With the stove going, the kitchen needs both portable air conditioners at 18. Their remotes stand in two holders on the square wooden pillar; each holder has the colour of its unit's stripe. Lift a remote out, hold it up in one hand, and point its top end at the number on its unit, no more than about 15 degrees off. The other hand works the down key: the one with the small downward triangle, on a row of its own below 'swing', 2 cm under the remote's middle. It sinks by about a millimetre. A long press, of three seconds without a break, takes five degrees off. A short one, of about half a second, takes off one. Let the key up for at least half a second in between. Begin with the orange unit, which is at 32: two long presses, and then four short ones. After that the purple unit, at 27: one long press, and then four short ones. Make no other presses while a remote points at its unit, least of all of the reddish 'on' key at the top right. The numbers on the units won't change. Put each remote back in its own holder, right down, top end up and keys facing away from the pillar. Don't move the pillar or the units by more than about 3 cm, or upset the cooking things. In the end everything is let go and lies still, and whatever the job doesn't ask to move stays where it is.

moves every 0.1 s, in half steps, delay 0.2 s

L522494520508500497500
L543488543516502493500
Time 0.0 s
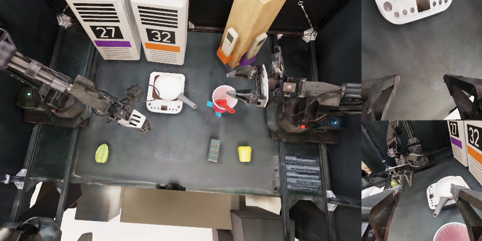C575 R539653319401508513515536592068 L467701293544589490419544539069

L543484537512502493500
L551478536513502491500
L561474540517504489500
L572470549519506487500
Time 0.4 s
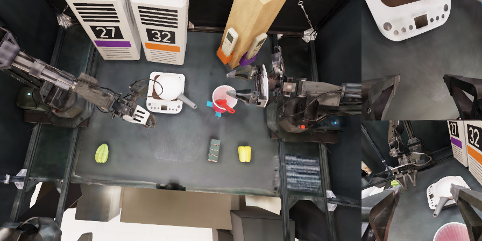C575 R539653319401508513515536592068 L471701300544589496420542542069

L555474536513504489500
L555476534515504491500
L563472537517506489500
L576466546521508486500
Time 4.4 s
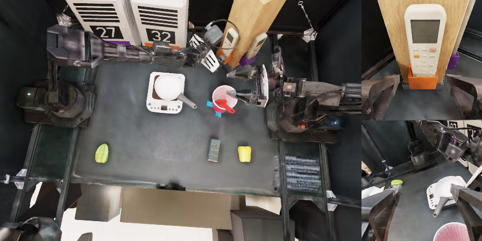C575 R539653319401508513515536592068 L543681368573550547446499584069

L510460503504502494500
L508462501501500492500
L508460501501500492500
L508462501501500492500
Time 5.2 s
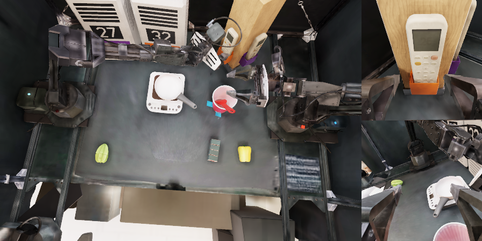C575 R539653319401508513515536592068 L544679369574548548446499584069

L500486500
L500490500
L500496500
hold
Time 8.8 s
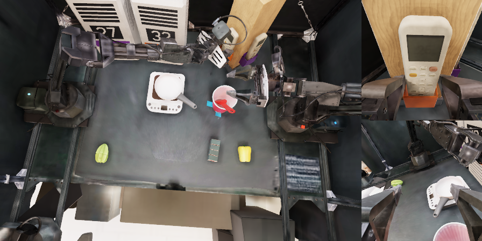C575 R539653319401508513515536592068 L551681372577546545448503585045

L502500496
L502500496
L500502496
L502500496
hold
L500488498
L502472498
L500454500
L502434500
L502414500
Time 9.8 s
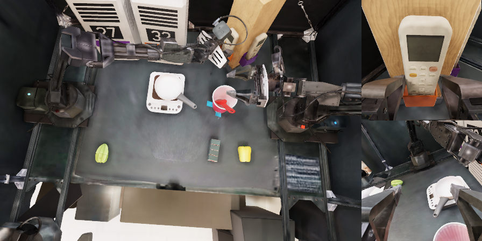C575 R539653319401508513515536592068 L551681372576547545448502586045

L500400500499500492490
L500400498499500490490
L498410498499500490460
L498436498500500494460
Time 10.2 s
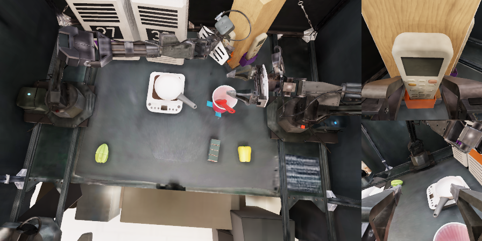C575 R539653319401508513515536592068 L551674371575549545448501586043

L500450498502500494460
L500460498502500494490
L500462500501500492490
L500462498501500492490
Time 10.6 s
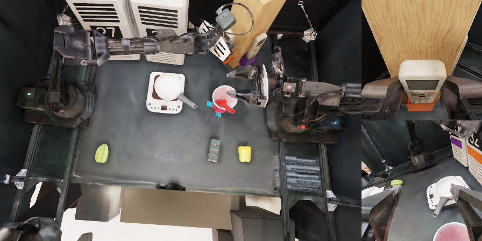C575 R539653319401508513515536592068 L551668371575549545448502585043

L500462498502502494490
L500466498502502494490
L502470498
L502488500
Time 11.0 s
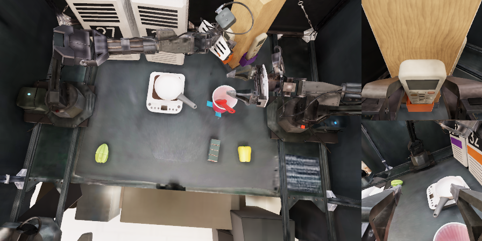C575 R539653319401508513515536592068 L551666371575548545448502585043

L502496500
hold
hold
hold
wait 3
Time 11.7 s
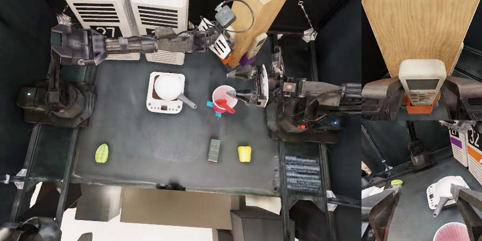C575 R539653319401508513515536592068 L550665371576547545448502586043

hold
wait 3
L500506500
L500512498
L500516500
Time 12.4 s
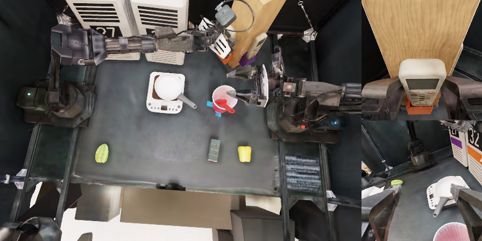C575 R539653319401508513515536592068 L551664371576546545448502586043

L500522498
L498530498
L496536498
L496540498
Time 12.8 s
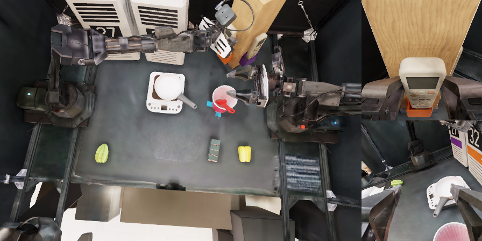C575 R539653319401508513515536592068 L551663372577544545448503586043

L494544498
L494550496498500506490
L494552496499500508490
L496548494497500508490
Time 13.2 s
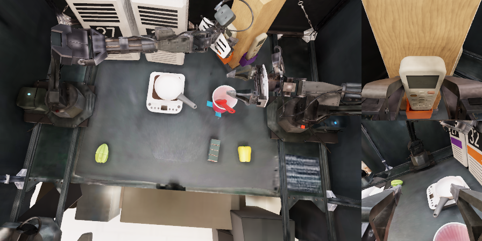C575 R539653319401508513515536592068 L551664372578543545449503586043

L494546494497498508490
L494546494499500508490
L496546494497500508490
L496544494499500508490
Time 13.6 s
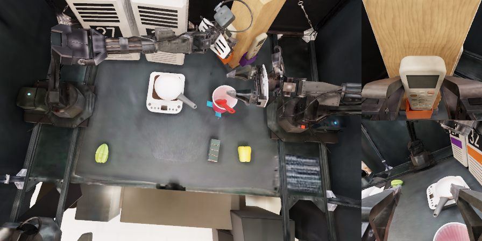C575 R539653319401508513515536592068 L551664372578542545449504586043

L496538496499500508490
L498534496499500508490
L498526498
L498518498
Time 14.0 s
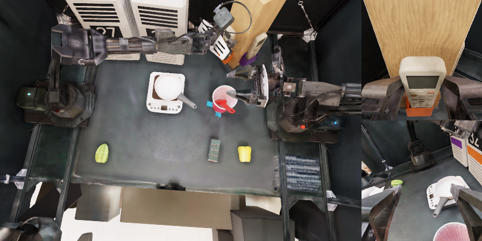C575 R539653319401508513515536592068 L551666372578544545448503586043

L500510498
L500506498
L500506498
L500506498
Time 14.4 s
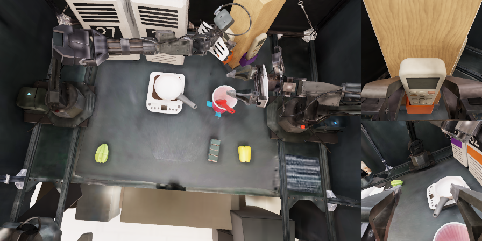C575 R539653319401508513515536592068 L551669372577545545448503585043

L500504498
L500506498
L500504498
L500504498500500500527
L500506498500500500527
L500506498500500500523
L501490508502498498506
L497490516
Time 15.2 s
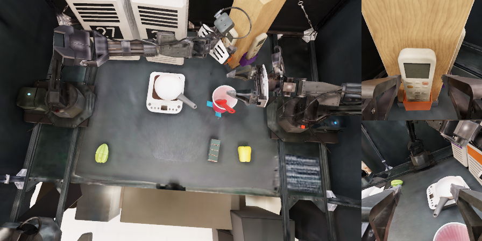C575 R539653319401508513515536592068 L551671370577547544449502586065

L497488516
L499490514
L499492512
L499492510
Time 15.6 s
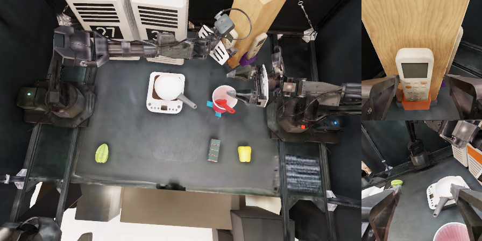C575 R539653319401508513515536592068 L551671369577547544449502586068

L501492508
L500492502
L502494498
L502494498
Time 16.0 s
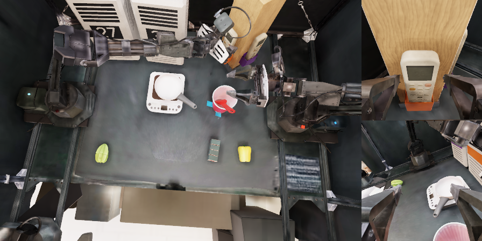C575 R539653319401508513515536592068 L551671371576546545448502586068

L502494498
L502496498
L500496498
hold
hold
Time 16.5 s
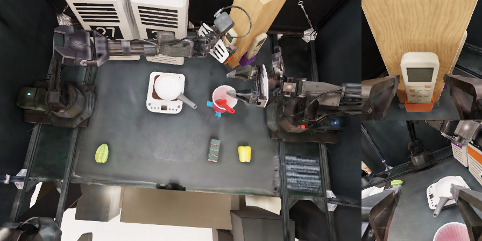C575 R539653319401508513515536592068 L551670371576546545448502586068

L496508498
L494518496498502500500
L489536493
L485544493
L487532493
L492530497
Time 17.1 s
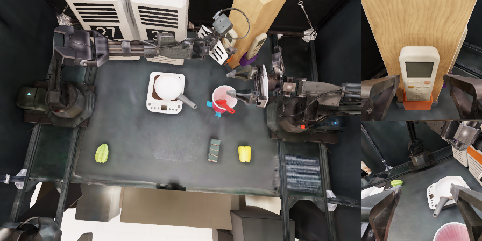C575 R539653319401508513515536592068 L550673370577546544448504586068

L494528496
L496530496
L496534496
L500536500
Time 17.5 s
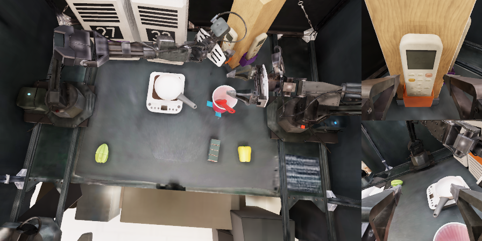C575 R539653319401508513515536592068 L550675370578545544449504586068

L502538502
L506540506
L506530504
L504522506
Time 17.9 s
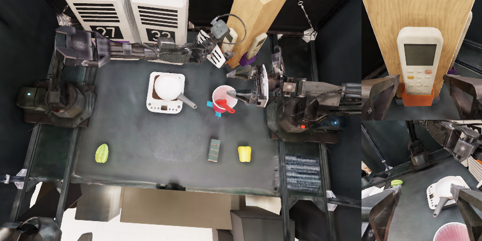C575 R539653319401508513515536592068 L550678370578545544449504586068

L500518504
L500516504
L500516504
L500514504
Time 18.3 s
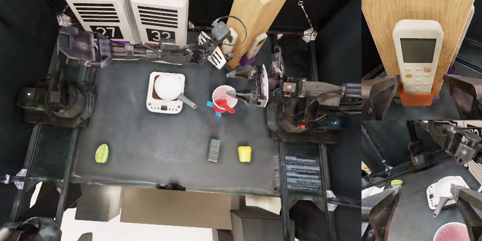C575 R539653319401508513515536592068 L551680370578545544449504586068

L498510504
L500506502
hold
hold
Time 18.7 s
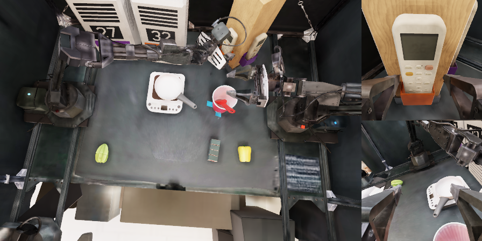C575 R539653319401508513515536592068 L551681370577546544449503586068

hold
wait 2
L499500508502498500500
L497500514504496502500
L499502512
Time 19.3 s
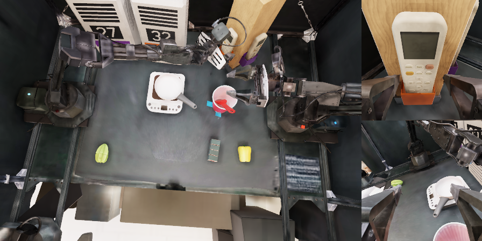C575 R539653319401508513515536592068 L551681371577546544449503586068

L498500506
hold
hold
hold
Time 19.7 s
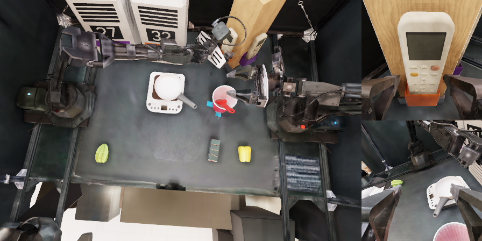C575 R539653319401508513515536592068 L551682372576546546448501585068

L502500498500500500460
L500500498500500500460
L500498496500500500460
L500498500500500500460
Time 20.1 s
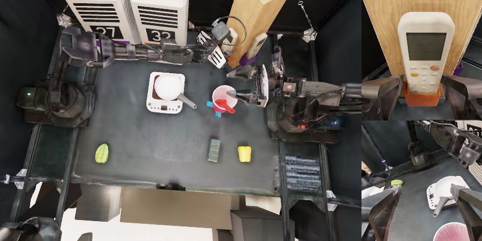C575 R539653319401508513515536592068 L551682372576546546448501585050

L500498498500500500460
L500498498500500498460
hold
hold
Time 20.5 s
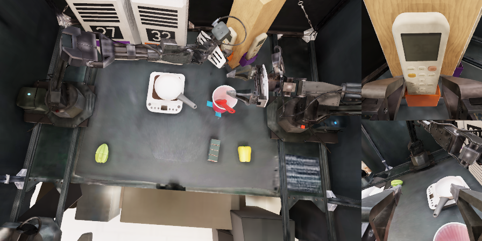C575 R539653319401508513515536592068 L551682373576546546447501585044

hold
hold
hold
hold
L498488500
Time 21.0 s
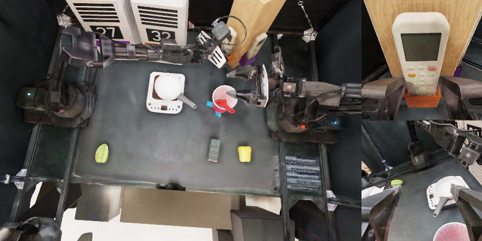C575 R539653319401508513515536592068 L551681373576545546447501585044

L500472500
L500450500
L500432500
L502412500
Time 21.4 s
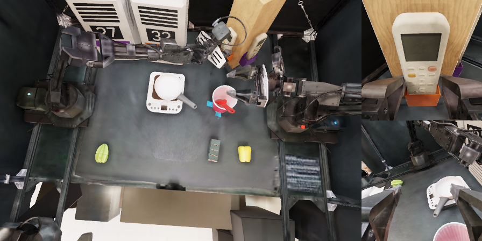C575 R539653319401508513515536592068 L550682372576547546448500586044

L502400500500498494490
L502402498499498492490
L500410496499500492490
L500430498501500492490
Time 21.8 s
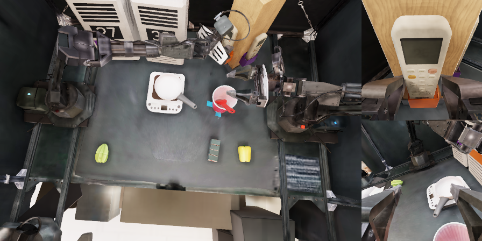C575 R539653319401508513515536592068 L550674373574549546447499585044

L502448498501500492490
L504458498501500492490
L504458498501500492490
L504458498501502492490
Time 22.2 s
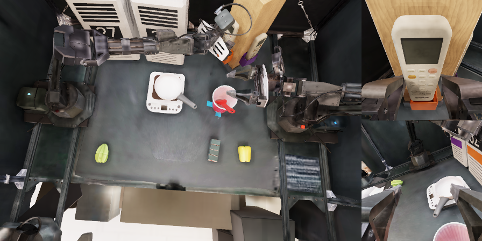C575 R539653319401508513515536592068 L550670373574549546447500585044

L504458498501502492490
L504466498
L502482498
L502492496
hold
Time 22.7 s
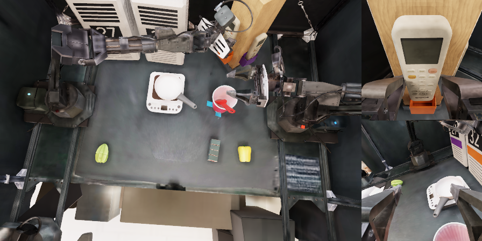C575 R539653319401508513515536592068 L550665373575546546447501585044

hold
hold
hold
R486498495508498493460
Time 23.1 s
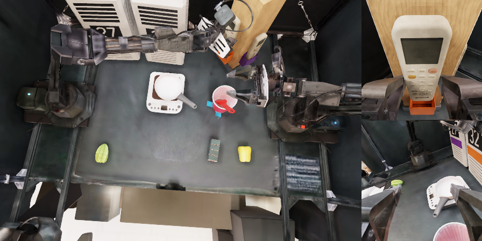C575 R539653319401508513515536592068 L550665373576546546447501585044

R473494490515496485460
R457490483522492476460
R448490478528490472464
R446492478532490470477
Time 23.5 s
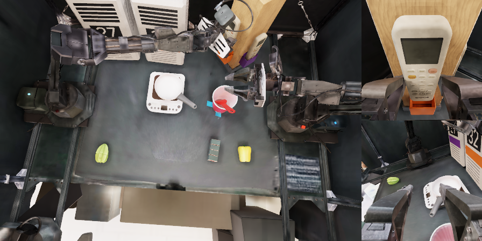C575 R536653319402513513517530594030 L550665373576546546447501585044

R446492478530490470494
R450494482530490470500 L482506479492496503490
R452494481530488470500 L463512459486492505490
R455492483530488470500 L449524440475488512490
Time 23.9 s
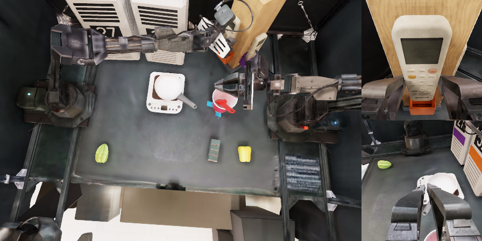C575 R528653317405530512515509598000 L550664372576546546447502585044

R458492481528488470500 L445538432467484516490
R473492484515492483500 L461536457475488512490
R473490484517490483500 L457538463475486514490
R469490486522488478500 L449542464469482516490
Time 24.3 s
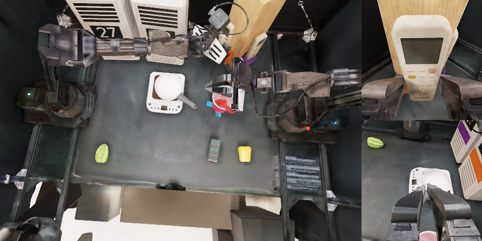C575 R521653315412546514509487599000 L543665363571555544441511580044

R465490483526484472500 L439544456463478521490
R466488480528484472500 L438544448461478521490
R467488482526484472500 L434544451462478523490
R469486484526484472500 L434542451462480523490
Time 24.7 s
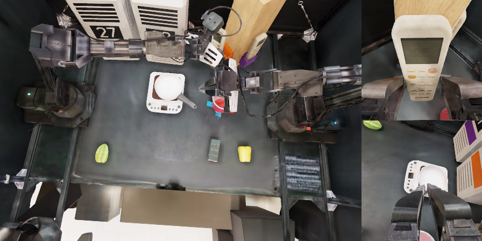C575 R516654314420558515498472596000 L535668357562568540432520570044

R469486486526482472500 L432538453462480525490
R471486486526482472500 L432538453462480525490
R471484486526480472500 L432536451462480527490
R473484486526480472500 L432534451462480527490
